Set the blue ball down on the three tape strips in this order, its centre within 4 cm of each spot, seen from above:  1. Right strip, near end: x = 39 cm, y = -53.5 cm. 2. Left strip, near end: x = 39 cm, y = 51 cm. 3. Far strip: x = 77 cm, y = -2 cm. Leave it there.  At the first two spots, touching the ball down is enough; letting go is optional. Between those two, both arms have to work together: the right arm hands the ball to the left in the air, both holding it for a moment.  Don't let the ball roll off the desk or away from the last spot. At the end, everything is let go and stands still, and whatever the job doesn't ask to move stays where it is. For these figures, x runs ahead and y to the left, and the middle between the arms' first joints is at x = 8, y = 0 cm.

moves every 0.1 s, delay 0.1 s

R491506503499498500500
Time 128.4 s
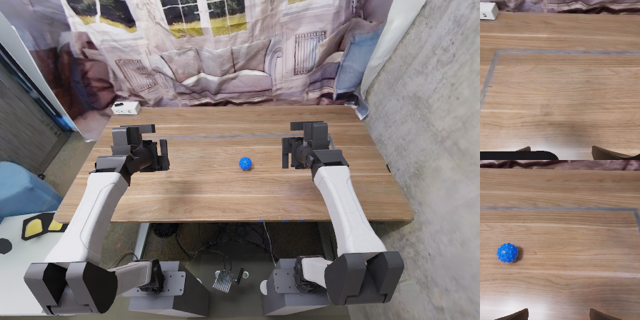C552 R548650367495568573600501505073 L425650364500567575600497503074

R482511506498496499500
R471519510496494499500
R466529513493494498500
R469532513492496498500
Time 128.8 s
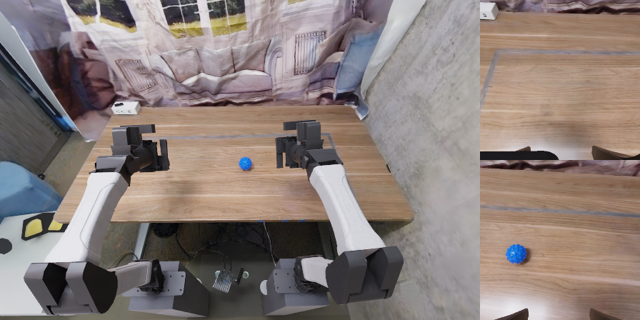C552 R539652370490568573599501513073 L425650364500567575600497503074

R471531513492496498500
R471529514493497498500
R472527515494497498500
R471528516494496498500
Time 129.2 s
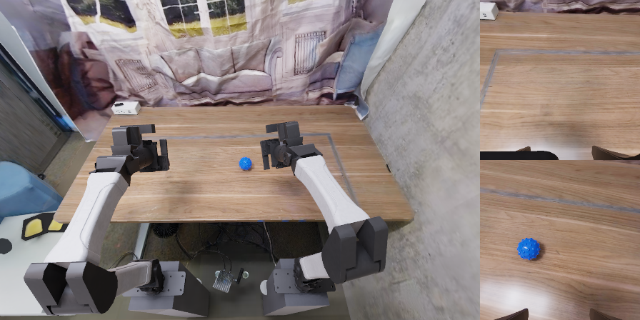C552 R529661374486573567598500521073 L425650364500567575600497503074

R471529517494496498500
R472528517494496499500
R472530517494496498500
R472531519494495498500
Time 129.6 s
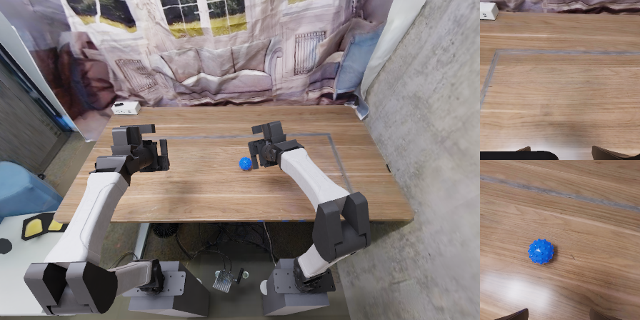C552 R520668380483576562596499527073 L425650364500567575600497503074

R472530518494495499500
R476531518494495498500
R478530517494495499500
R480527516495495499500
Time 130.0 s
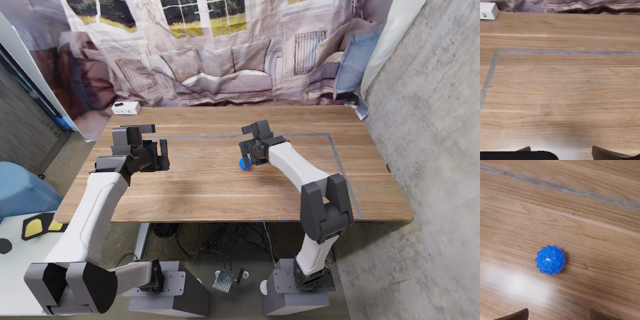C552 R513676387481579558595499531073 L425650364500567575600497503074

R483525512495494499500
R486521508496495499500
R488519507497496499500
R489518506497497499500
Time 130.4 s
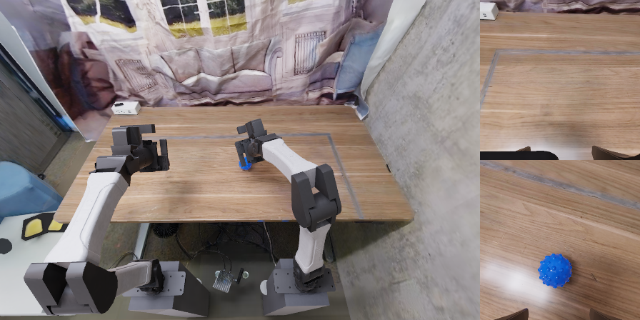C552 R510680390480581556594499534073 L425650364500567575600497503074

R490518506497497499500
R491518505497497499500
R491518504497498499500
R491518504497498500500
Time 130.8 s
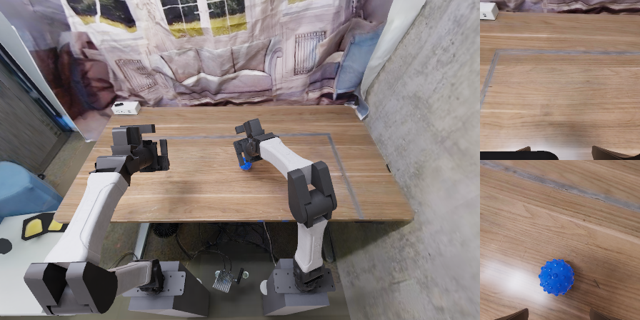C552 R508682393480581555594499535073 L425650364500567575600497503074

R491518504497498500500
R493517502497498500500
R494515500497498499500
R495513499497498499500
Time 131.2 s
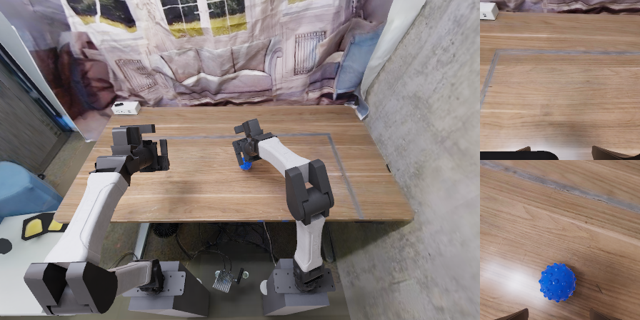C552 R508683394479581555594500535073 L425650364500567575600497503074

R495513499497498499500
R495514498497498499500
R496515498497498499500
R496515497497498499500
R496515497497498499500
